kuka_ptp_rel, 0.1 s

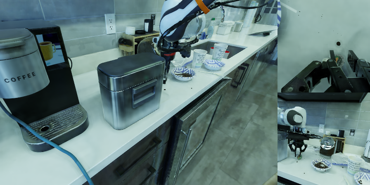R joints 21 23 -8 -111 5 134 -34, 601 146 56, -1 0 -100, -69 73 1, 30. Camera 85 572 401, 74 -40 -54, -47 -88 2

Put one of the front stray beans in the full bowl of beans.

PTP_REL {A1 -0.06, A2 0.72, A3 0.07, A4 -0.59, A5 0.25, A6 1.26, A7 -0.20}
GRIP(29.5)
